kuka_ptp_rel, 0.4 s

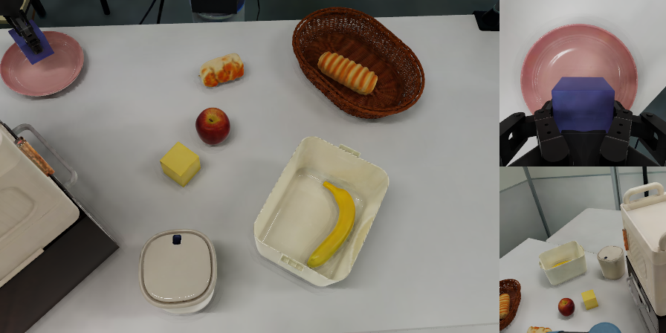R joints -239 -73 109 -126 -90 -10, 396 -396 101, 0 0 -100, -75 -66 0, 56. Camera 1063 111 862, -43 1 -90, -2 100 2

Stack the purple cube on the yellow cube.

GRIP(15.8)
